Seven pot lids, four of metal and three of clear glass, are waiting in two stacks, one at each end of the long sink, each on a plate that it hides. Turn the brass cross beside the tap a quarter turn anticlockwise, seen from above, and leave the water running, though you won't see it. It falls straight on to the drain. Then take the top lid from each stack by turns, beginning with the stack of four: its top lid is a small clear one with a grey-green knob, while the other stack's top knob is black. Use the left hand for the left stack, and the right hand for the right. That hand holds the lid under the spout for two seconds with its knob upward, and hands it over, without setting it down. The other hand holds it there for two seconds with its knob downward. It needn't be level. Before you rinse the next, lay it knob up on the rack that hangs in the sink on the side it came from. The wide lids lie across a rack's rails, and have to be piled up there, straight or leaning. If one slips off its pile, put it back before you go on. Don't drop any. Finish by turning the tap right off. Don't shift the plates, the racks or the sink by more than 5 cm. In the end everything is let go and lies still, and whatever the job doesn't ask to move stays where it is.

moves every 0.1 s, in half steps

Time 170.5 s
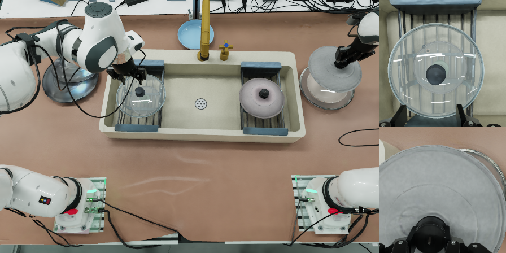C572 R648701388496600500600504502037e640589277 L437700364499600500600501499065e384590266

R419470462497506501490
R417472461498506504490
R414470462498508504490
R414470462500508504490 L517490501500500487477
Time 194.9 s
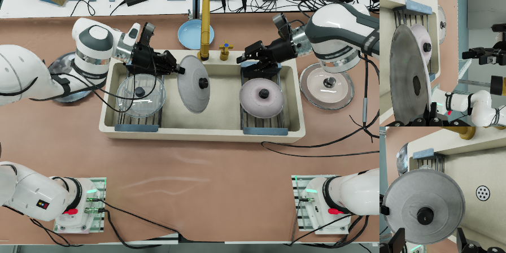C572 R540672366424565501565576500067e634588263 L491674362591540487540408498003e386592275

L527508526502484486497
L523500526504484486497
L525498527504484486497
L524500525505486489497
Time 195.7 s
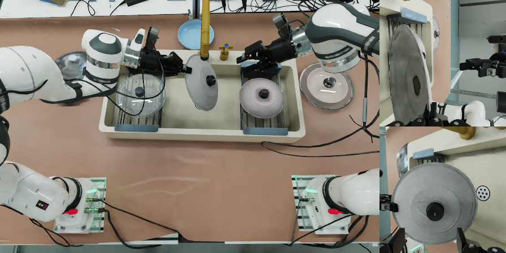C572 R540672366424565501565576500067e634588263 L497677365594534493534406501003e388593278

L518498524504488491497
L512496521505490494497
L508494519505492494497
L505492518505492494497
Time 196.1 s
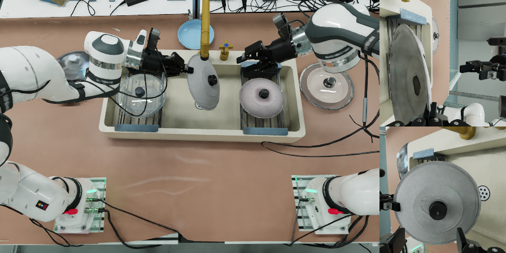C572 R540672366424565501565576500067e634588263 L498677365594533494533406501003e389594279

L505492518505492494497
L505492518505492494497
L502494514503494495497
L500496509
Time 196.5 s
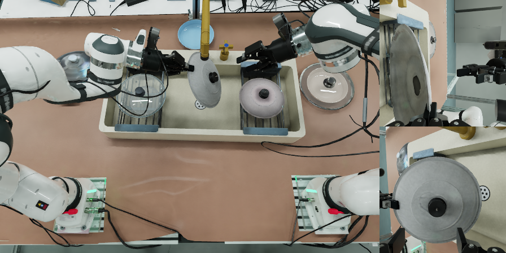C572 R540672366424565501565576500067e634588263 L499677367595531497531405500003e389594279

L500498504
hold
hold
hold
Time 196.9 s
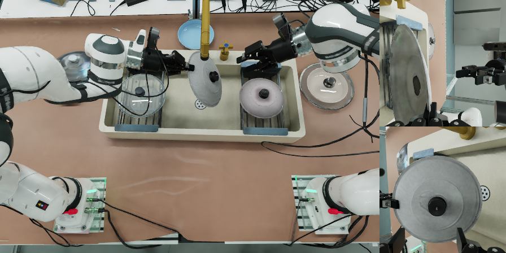C572 R540672366424565501565576500067e634588263 L499676367595530498530405501003e389594279

hold
R482516500
R462532502502502501500
R446548501
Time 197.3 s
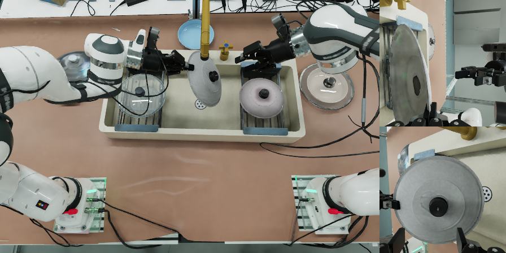C572 R538673366423564502564577499067e633588264 L499676368595530498530405501003e389594280

R437562501502502501500
R435568502
R435568507502500501500
R454546509
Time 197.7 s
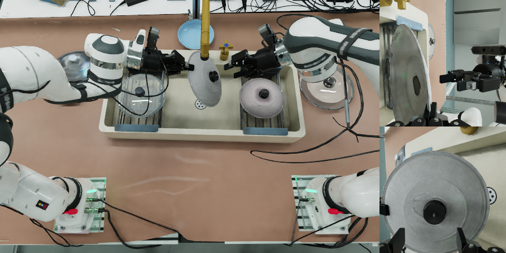C572 R529682365423564503564577498067e630589269 L499676368595530498530405501003e389594280

R454538514
R455530516504500502500
R453526515
R459520512
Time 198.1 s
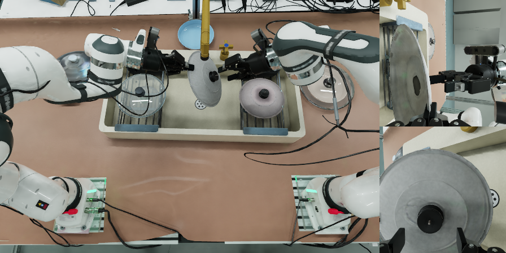C572 R525687365423564505564577498067e628589274 L499676368595530498530405501003e389594280

R462520511
R466516511
R470514512
R470514512504498502500
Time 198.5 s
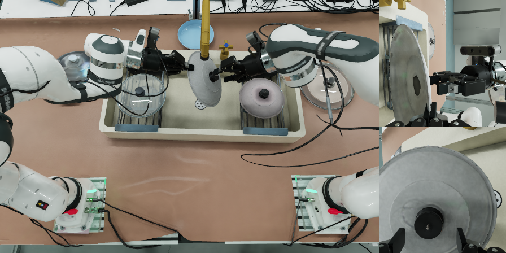C572 R522690365423564505564577498067e626590276 L499676368595530498530405501003e389594280

R470514512
R471514510
R469514510504500502500
R473510510
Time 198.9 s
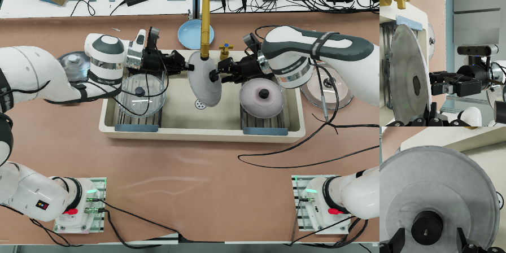C572 R520692366423564505564577498067e625591278 L499676367595530498530405501003e389594280

R478506509
R482502509
R484498510
R487498509
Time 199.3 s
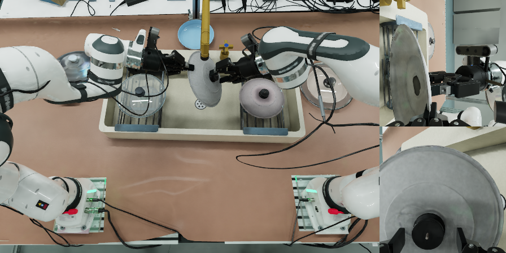C572 R518692366423564506564577499067e624591279 L499676367595530498530405501003e389594280

R492500507
R497500505
hold
R504500502
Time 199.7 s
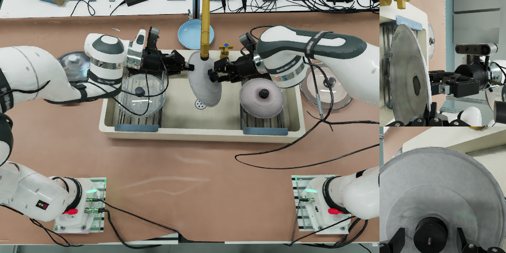C572 R517692367423563506564577499067e623591281 L499676367595530498530405501003e389594280

R504498500
R504498497
R502498496
R502498496
R502498496
R502498496
R502498496
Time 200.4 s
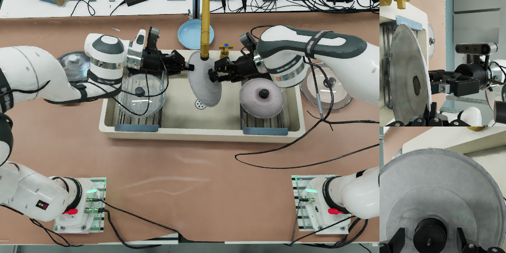C572 R517692367423563506564577499067e623591281 L499676367595530498530405501003e389594280

R502498496499500502460
R502498496499500502460
R502498496500498500460
R502500496500498500460
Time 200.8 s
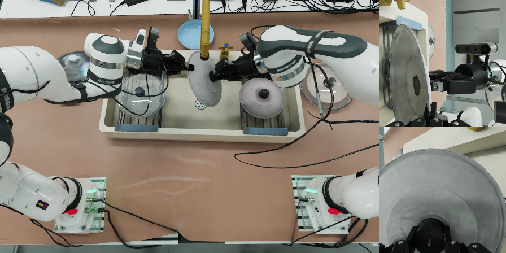C572 R517692367423563506563578499037e623591281 L499676367595530498530405501003e389594280

R503500495500498500463
R503500495500498500463
R503500495500498500463
R502500496
R502500496
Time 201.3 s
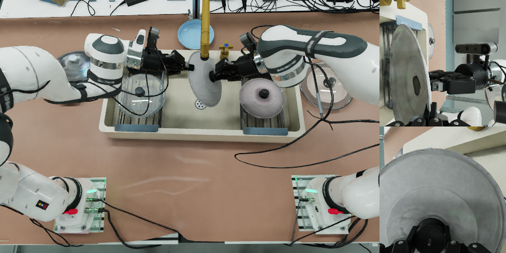C572 R517692367423563506563578499037e623591281 L499676367595530498530405501003e389594280

R504500497
R504500497
R504500497
R504500497
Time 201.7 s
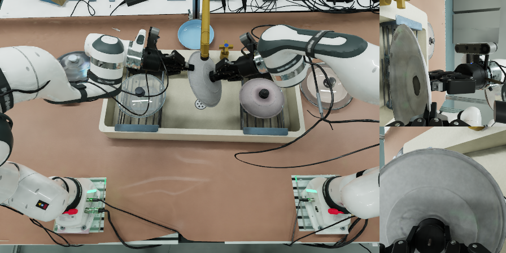C572 R517692367422563506563578499037e624591281 L499676367595530498530405501003e389594280

L497502501499500502539
L497502501499500502539
L497502501499500502538
R501496503 L500502500499500502526
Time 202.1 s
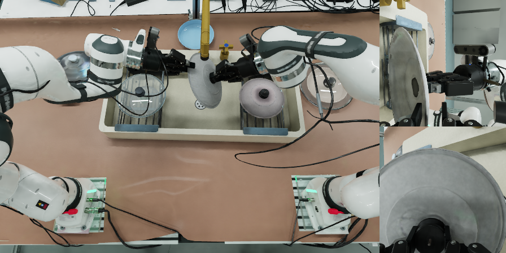C572 R517693366423563505563578500037e624591281 L499676367595530498530405501034e389594280

R500492504 L500502500499500502514
R500492504
R500494504
R500496504
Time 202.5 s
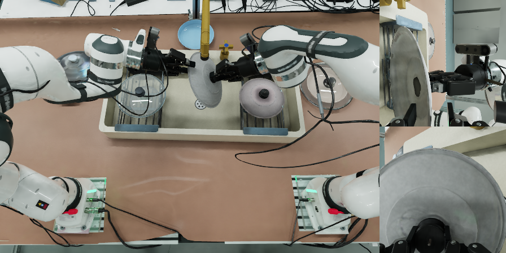C572 R517692367422563505563578501037e624591280 L499676367595530498530405501043e389594280

hold
hold
hold
hold
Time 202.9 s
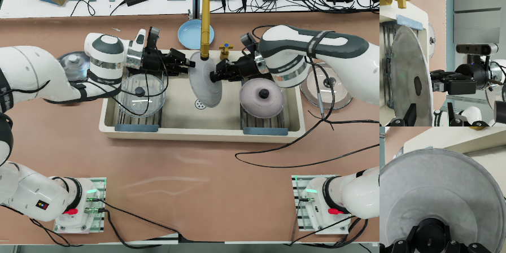C572 R517692367422563505563578500037e624591280 L499676367595530498530405501043e389594280

hold
L473492501
L445484500
L420476502
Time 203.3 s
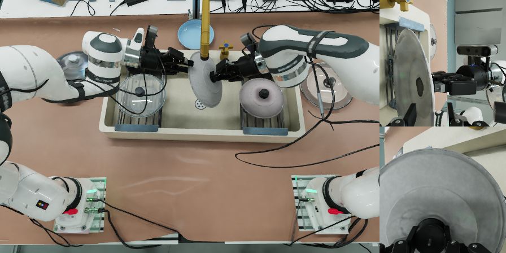C572 R517692367422563505563578499037e624591280 L496676369595531498531405501043e388593279

L402470496
R522490501499500484490 L396474491499500502500
R547480500497500468490 L396480486498500504500
R565464502496500456490 L399490490498502508500
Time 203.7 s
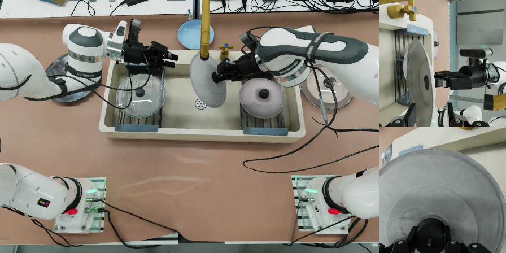C572 R521693367430571504571570499037e625591279 L481672372594533498533406501043e384592275

R572452501498500453490 L403500494497502512500
R577448497498498453490 L406510502495504515528
R580452494495498454490 L410518508496504518528
R588466495494498453490 L414524513495504520527
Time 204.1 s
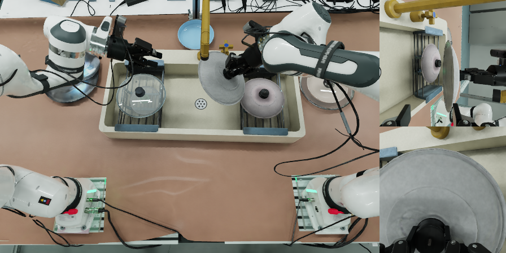C572 R532686367452587504588548499037e628589272 L466675374590543497543410502062e381591273

R591476499491498454490 L420522520495504520515
R592494502491496458490 L422522525495504520500
R590508501493496463490 L424522530495504520500
R588526502494496471490 L425526533494506522500
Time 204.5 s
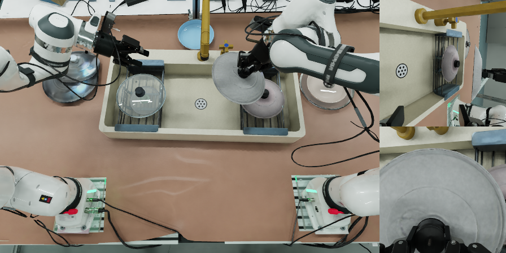C572 R546685367472596502596528499037e630589270 L453678377584554496554416503071e379591274

R584536500495498473490 L426530536494506522500
R583544497493498477490 L427534538494506522500
R585550494495498478490 L427536538492506521500
R586552492494498480490 L427536538492508521500
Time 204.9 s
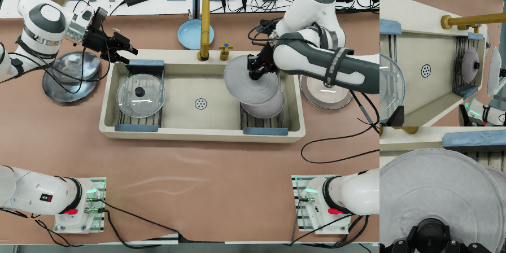C572 R559691368485599501599515498037e630589270 L440683382576565494565424504071e378592277

R588554491495498478490 L426536540492508521500
R584556491494498480490 L426536540492508521500
R582558490494498480490 L426536540492506523500
R569568490494498484490 L427536538492506523500
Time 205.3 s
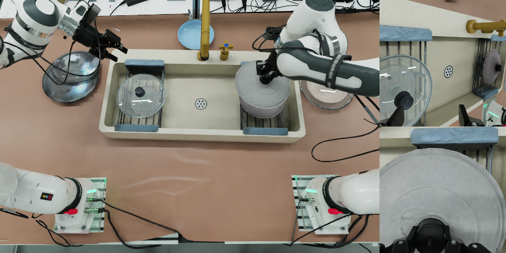C572 R571698368495600500600505498037e630589270 L427687387566574491575434504071e378594282

R557578492495496487490 L428534539492506523500
R536590495495496491490 L428534539492508521500
R519600498498496495490 L427536538492508521500
R506598501 L426538540491508520500
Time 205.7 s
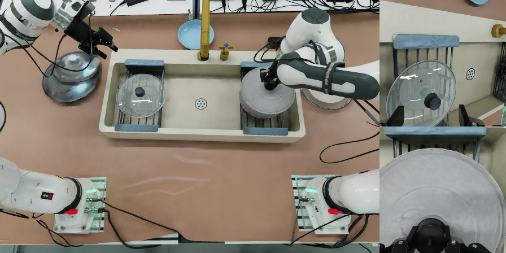C572 R577709366501600499600499498037e630589273 L414692392555583489583445505071e378596288

R499590502 L427538538490506522500
R496576503 L427538538490506522500
R495564502 L427538538492508523500
R495546502 L427538538492508523500
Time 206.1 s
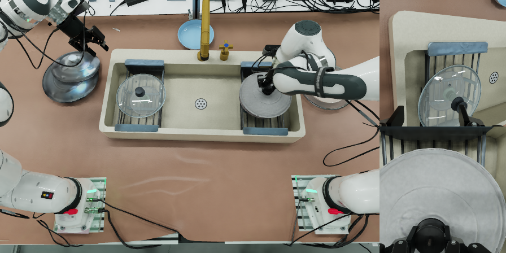C572 R578719366501600499600499498037e629590278 L401696397543589486590457505071e377599294

R496530500 L427538538492508523500
R496520500 L427538538490506522500
R496514500 L427538538490506522500
R496512500 L427540538490506522500
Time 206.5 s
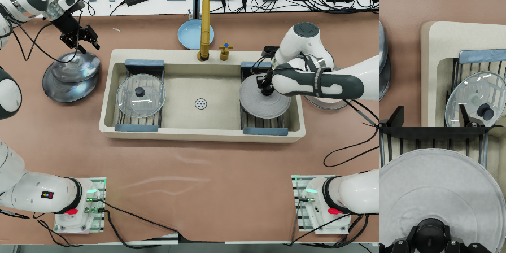C572 R578720367501600499600499498037e628590280 L388701403531594483595470505071e377602301

R496514500 L426540540490508522500
R496512500 L427540538490508522500
R496512500 L426542540490508522500
R496508500 L426542540490506522500
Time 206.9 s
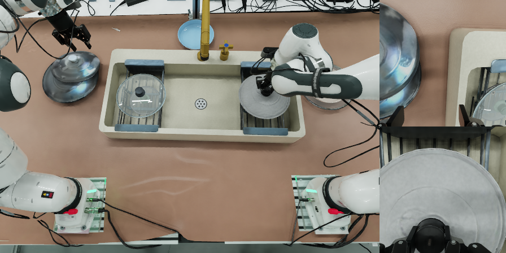C572 R577721367501600498600499499037e628591280 L375705408518596480598483503071e377607307

R497504501 L427542538492506523500
L427542538492506523500
L425542537490506522500
L452534526491506514500
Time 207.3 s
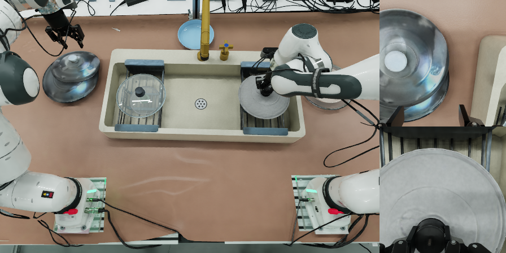C572 R577722366501600498600499499037e628591281 L363709413505598478600496503071e377613314

L455532525492506512500
L460532523492506512500
L459530521492506512500
L473526514492504507500
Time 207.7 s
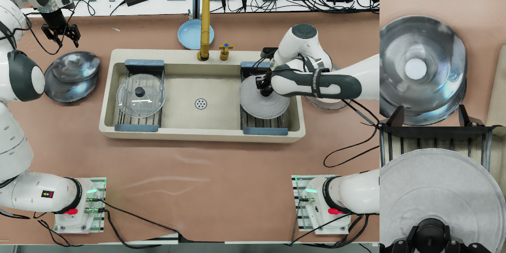C572 R577722366501600498600499499037e628591281 L355712416497597477600503502071e377617318

L478526514492504507500
L481524511491504505500
L482522509493504506500
L485522508494504504500
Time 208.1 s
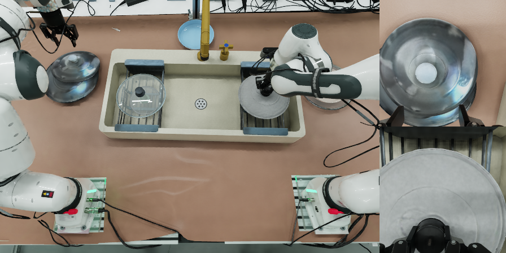C572 R577722367501600498600499500037e628591281 L351713418493597476600508501071e376620320

L486522507494504504500
L488522506492504503500
L488522506492504503500
L488524506492504503500
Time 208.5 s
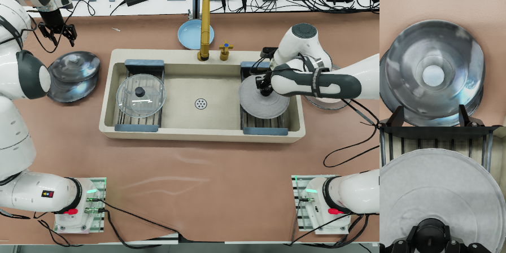C572 R577722367501600498600499500037e628591281 L349714419490596476599511501071e376622322

L494522504493504501500
L499520502494504499500
L504518500495504497500
L505516498495504497500
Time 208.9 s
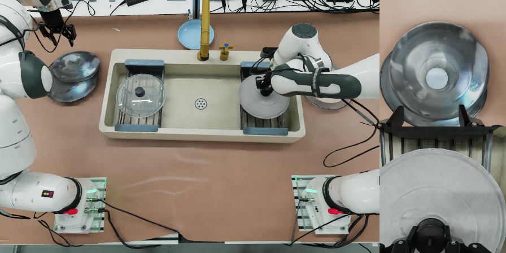C572 R577722367501600498600499500037e628591281 L347715420488596476599512501071e376624323

L506516496495504497500
L506516496495504497500
L506516496495504497500
L507512499497504496500
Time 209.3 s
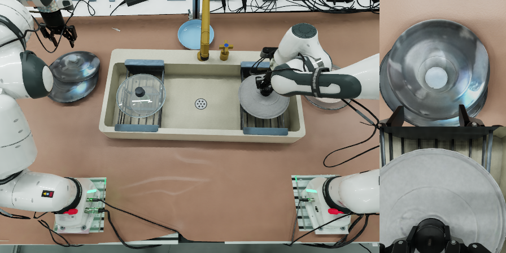C572 R577722367501600498600499500037e628591281 L348716420488596474599512500071e376625324

L506506501
L505502503
L504498500
L504496500
